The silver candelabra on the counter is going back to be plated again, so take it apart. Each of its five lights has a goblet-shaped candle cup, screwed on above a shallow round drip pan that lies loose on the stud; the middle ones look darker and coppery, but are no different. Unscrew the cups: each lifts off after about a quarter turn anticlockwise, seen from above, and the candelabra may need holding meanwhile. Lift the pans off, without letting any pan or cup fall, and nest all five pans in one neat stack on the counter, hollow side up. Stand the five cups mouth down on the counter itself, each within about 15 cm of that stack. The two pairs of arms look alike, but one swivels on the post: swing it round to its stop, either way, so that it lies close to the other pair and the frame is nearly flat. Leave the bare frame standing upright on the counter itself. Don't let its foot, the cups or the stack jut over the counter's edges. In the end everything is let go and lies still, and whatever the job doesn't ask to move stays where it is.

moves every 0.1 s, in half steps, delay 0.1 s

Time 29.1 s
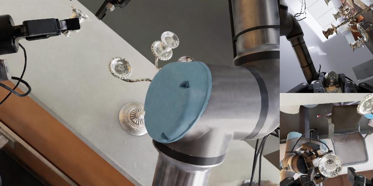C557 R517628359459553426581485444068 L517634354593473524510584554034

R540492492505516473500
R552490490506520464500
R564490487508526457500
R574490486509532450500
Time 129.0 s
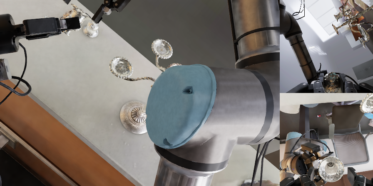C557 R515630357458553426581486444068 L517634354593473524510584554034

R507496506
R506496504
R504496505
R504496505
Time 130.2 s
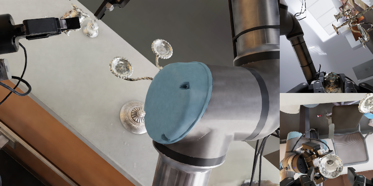C557 R516628359458553426581486444068 L517634354593473524510584554034

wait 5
R504500499
R518500502502504493500
R540500505503510486500
R568498505506518476500
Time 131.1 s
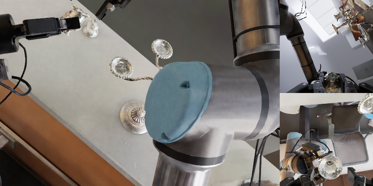C557 R517629359459553426581485443068 L517634354593473524510584554034

R596498505510526464500
R623500504513534455500
R647504500514544446500
R666510493519554440500
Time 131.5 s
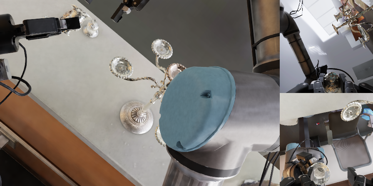C557 R528629360459561432573477435068 L517634354593473524510584554034

R682516485518564434500
R695522475521572430500
R702528464523580428500
R706534452524588427500
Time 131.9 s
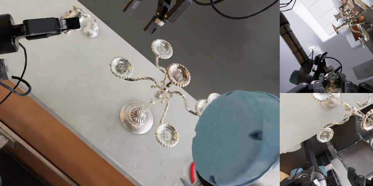C557 R549631359463577447547466418068 L517634354593473524510584554034

R704540440524594427500
R699546432526600431500
R690550424527602435500
R677554418529602438500
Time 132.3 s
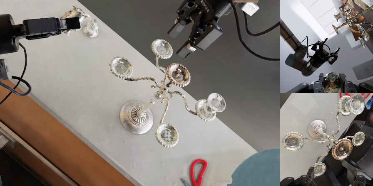C557 R573635353473591468502467405068 L517634354593473524510584554034

R663554415529598445500
R644552417526592450500
R624550420525584457500
R604544430523574464500
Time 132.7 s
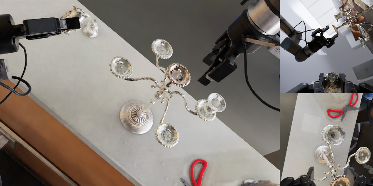C557 R594642343487598488458483411068 L517634354593473524510584554034

R582536440519560472500
R558526455516544479500
R537518472510528488500
R521510482506516493500
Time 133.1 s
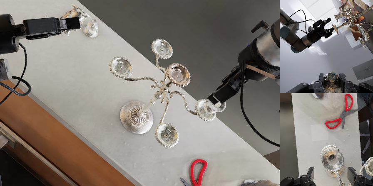C557 R604646336498600498434497425068 L517634354593473524510584554034

R509506490503508497500
R504502494
hold
hold
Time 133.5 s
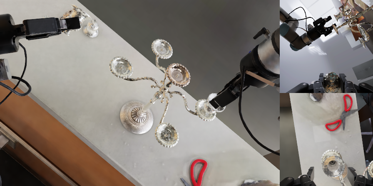C557 R606647335500600500431500428068 L517634354593473524510584554034

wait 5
L501502502
L505510509492502503490
L509522518481502507490
L514536531467504510490
L516552543452504515490
L518568555439504518490
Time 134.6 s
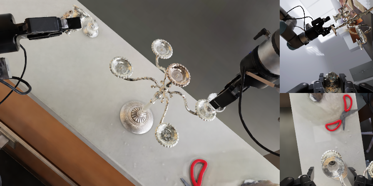C557 R606647334500600500430500428068 L518637356594477525509587548034

L518584566425502521490
L516596573413500523490
L510610579400496524490
L502622580392492525490
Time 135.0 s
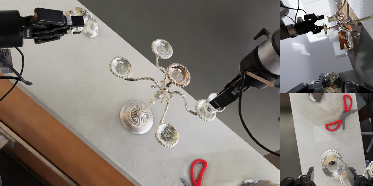C557 R606647334500600500430500428068 L521648365596496529499599515034

L492632582384486526490
L482638579379480525490
L472644574375474524490
L462644569374468523490
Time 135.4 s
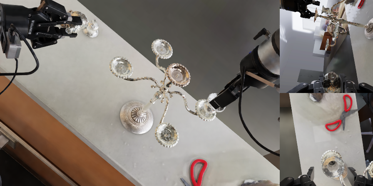C557 R606647334500600500430500428068 L520662373594518530490596473034

L450644561374462523490
L443640553377456524490
L435634543382452522490
L431624534389450522490
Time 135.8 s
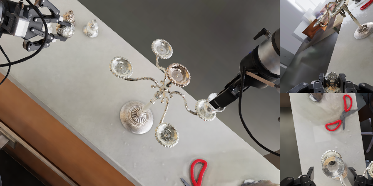C557 R606647334500600500430500428068 L514682382585546526490562422034

L431612525397450521490
L432600518407452519490
L436586513417456518490
L443570508431460515490
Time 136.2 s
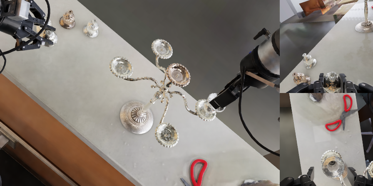C557 R606647334500600500430500428068 L506696385575563519505524403034

L455554504445468512490
L467538502460476508490
L479522501474484505490
L488510502486490503490
